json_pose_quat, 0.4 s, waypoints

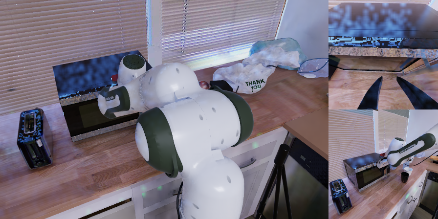R 657 -42 176, 49 0 -87, 0 -100 0, 43. Camera -191 181 848, 71 -34 -62, -43 -90 0
{"arm": {"position": [0.657, -0.042, 0.176], "rotation": [0.000, 0.968, 0.001, 0.251], "gripper": 0.043}}

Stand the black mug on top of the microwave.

{"arm": {"position": [0.556, -0.179, 0.170], "rotation": [-0.007, 0.965, 0.023, 0.259], "gripper": 0.042}}
